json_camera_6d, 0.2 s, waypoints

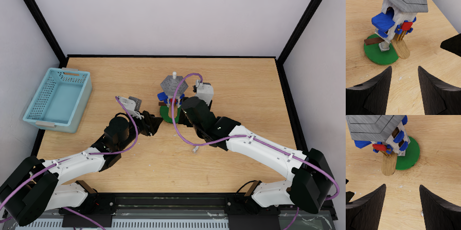R 59 -8 891, -17 -45 88, 97 6 22, 52. L -64 9 902, 59 -61 53, 77 24 -59, 41. Camera 963, 1 -50 -87
{"right": {"position": [0.059, -0.008, 0.891], "rotation": [0.156, -0.889, -0.430, 0.973, 0.063, 0.222], "gripper": 0.052}, "left": {"position": [-0.064, 0.009, 0.902], "rotation": [-0.232, -0.759, -0.609, 0.773, 0.236, -0.589], "gripper": 0.041}}

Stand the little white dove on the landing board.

{"right": {"position": [0.069, 0.029, 0.916], "rotation": [0.263, -0.944, -0.198, 0.962, 0.242, 0.128], "gripper": 0.057}, "left": {"position": [-0.069, 0.020, 0.902], "rotation": [-0.011, -0.671, -0.741, 0.803, 0.436, -0.407], "gripper": 0.040}}
